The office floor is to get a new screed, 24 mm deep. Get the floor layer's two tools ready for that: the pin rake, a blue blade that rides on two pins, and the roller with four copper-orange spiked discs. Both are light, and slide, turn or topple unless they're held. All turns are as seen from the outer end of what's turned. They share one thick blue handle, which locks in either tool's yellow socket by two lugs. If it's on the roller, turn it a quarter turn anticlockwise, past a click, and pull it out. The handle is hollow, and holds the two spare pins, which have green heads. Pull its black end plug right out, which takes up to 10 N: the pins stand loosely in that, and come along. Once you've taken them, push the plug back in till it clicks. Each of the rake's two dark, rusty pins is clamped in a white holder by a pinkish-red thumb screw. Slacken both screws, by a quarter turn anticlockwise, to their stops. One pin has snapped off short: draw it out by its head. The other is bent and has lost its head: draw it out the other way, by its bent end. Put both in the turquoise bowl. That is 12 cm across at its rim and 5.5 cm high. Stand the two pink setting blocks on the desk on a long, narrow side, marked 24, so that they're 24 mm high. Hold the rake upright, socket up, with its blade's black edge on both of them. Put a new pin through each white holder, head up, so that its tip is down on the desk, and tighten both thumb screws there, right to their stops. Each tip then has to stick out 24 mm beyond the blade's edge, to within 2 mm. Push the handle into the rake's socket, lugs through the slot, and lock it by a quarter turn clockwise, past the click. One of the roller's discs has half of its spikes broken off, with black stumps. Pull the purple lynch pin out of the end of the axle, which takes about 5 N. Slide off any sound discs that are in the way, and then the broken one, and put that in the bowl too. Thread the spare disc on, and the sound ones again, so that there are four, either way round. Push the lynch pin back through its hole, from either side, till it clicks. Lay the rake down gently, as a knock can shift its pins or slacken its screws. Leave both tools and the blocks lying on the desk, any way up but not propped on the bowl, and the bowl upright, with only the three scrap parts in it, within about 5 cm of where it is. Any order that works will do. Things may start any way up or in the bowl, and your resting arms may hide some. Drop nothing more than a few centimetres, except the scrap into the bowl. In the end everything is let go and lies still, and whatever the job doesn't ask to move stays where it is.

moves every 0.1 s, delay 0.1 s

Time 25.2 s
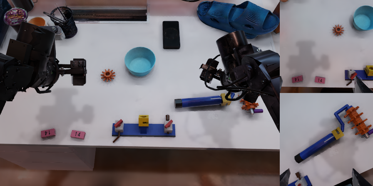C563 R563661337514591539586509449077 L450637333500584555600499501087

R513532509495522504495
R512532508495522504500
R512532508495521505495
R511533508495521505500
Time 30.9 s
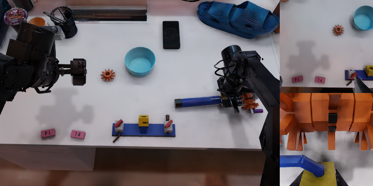C563 R576709347507600501509500400034 L450637333500584555600499501087

R499470500
R500470498
R502465496
R502460496
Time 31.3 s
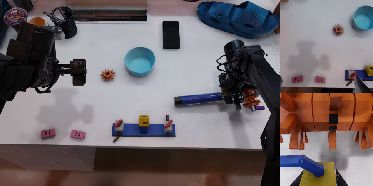C563 R575703348506600501509501400034 L450637333500584555600499501087

R501469497498477497490
R501482496496455496490
R502493496494441496490
R502494496494437496490
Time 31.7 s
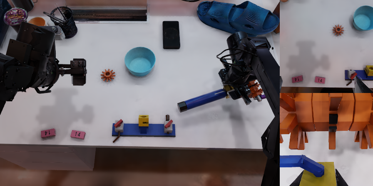C563 R576695347506600501549498413034 L450637333500584555600499501087

R501495497495436496490
R501496497495436496490
R501496498495436496490
R501496498495436497490
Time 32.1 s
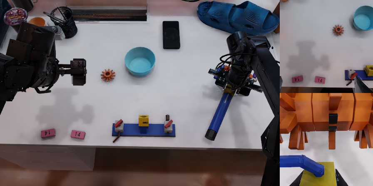C563 R576694347506600501596494473034 L450637333500584555600499501087

R501496498495436497490
R501496498495436497490
R500496498495437496490
R501496498495437496490
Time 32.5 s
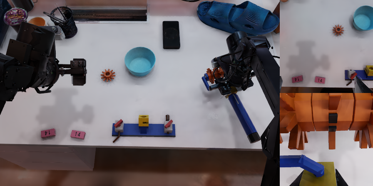C563 R576694348507600501587494548034 L450637333500584555600499501087

R501496498495436496490
R501496498495436497490
R501496498495436497490
R500495498495436497490
